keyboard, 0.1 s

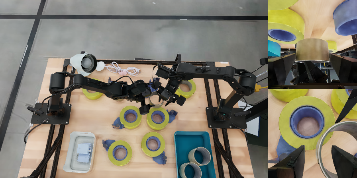R 157 920 345, -29 87 -40, -81 -1 59, 36. L 96 926 364, 76 65 9, -13 1 99, 76. Camera 1040, 0 91 42, 100 0 0

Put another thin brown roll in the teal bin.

L> x40
